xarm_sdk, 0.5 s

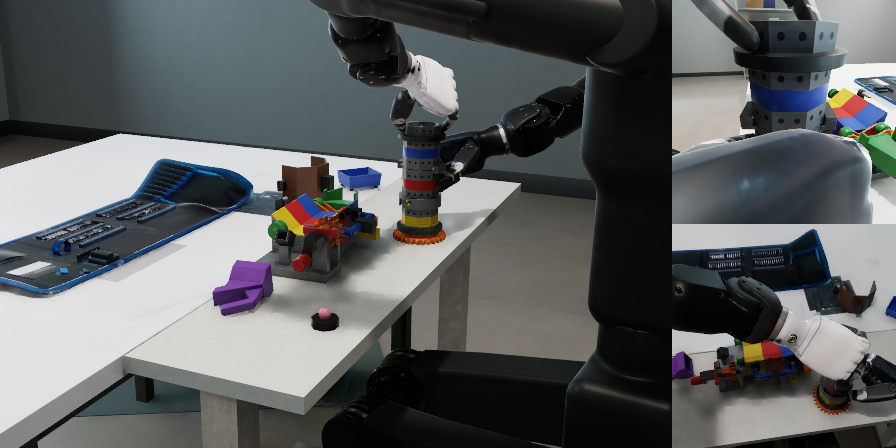R 385 -90 99, 4 98 -17, 100 -4 0, 56, tips -34 78 169, -36 152 179, -33 94 115, -52 95 113, -70 99 108. L 390 -82 187, 47 -47 -75, -72 -69 -2, 57, tips 3 82 166, 5 157 179, 14 99 111, 32 102 111, 50 107 111. Camera -226 1169 466, 50 -81 -30, -85 -53 0
right.set_servo_cartesian([384.8, -90.2, 99.1, 179.4, -80.1, 88.2])
right.set_gripper_position(554)
right.move_thumb(-33.9, 78.3, 169.1)
right.move_index(-36.3, 151.5, 179.2)
right.move_middle(-33.2, 93.7, 115.2)
right.move_ring(-51.9, 94.7, 112.6)
right.move_little(-70.2, 98.7, 108.5)
left.set_servo_cartesian([390.5, -82.1, 186.8, -178.3, -41.2, -47.6])
left.set_gripper_position(567)
left.move_thumb(2.9, 82.3, 165.8)
left.move_index(4.9, 157.3, 178.9)
left.move_middle(13.5, 99.0, 111.3)
left.move_ring(32.1, 102.1, 110.7)
left.move_little(49.7, 107.2, 110.6)

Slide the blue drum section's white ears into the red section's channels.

right.set_servo_cartesian([379.4, -85.3, 97.4, 184.1, -80.2, 84.7])
right.set_gripper_position(793)
right.move_thumb(-34.1, 73.7, 169.4)
right.move_index(-35.8, 161.6, 177.7)
left.set_servo_cartesian([387.0, -87.5, 186.3, -179.0, -41.6, -48.1])
left.set_gripper_position(820)
left.move_thumb(2.5, 76.5, 166.4)
left.move_index(4.1, 168.2, 177.6)
